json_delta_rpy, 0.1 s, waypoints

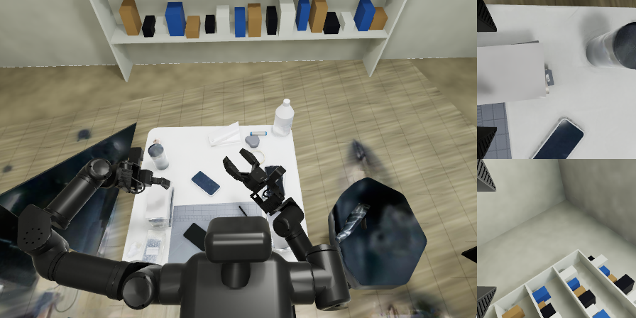R 498 19 336, 72 64 26, 67 -55 -50, 108. L 442 346 156, 23 -11 -97, -7 -99 9, 108. Camera -138 -15 1227, 56 0 -83, -2 -100 -2

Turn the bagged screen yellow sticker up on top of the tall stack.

{"right": {"position": {"x": 0.0, "y": 0.4, "z": -0.2}}, "left": {"position": {"x": -10.3, "y": -5.0, "z": -34.4}, "rotation": {"roll": 4.7, "pitch": 8.2, "yaw": 3.3}}}
